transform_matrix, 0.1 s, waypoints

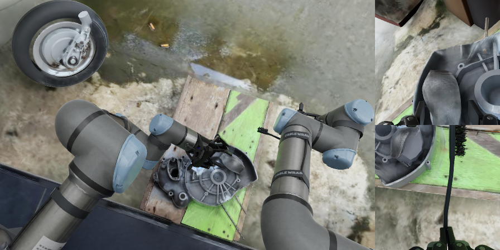R 745 -328 315, -21 22 -95, 94 31 -14, 5. L 586 -148 238, 10 -81 -58, -86 22 -45, 57. Camera 373 -106 1445, 21 12 -97, 48 -88 0
right matrix: -0.265 0.940 -0.213 0.745 0.923 0.312 0.224 -0.328 0.277 -0.138 -0.951 0.315; gripper: 0.005
left matrix: -0.493 -0.864 0.103 0.586 -0.546 0.215 -0.810 -0.148 0.678 -0.455 -0.578 0.238; gripper: 0.057

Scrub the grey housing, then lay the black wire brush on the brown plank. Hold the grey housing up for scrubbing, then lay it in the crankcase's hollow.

right matrix: -0.099 0.978 -0.184 0.736 0.976 0.132 0.175 -0.250 0.195 -0.162 -0.967 0.303; gripper: 0.000
left matrix: -0.494 -0.862 0.115 0.578 -0.552 0.209 -0.807 -0.074 0.671 -0.463 -0.579 0.285
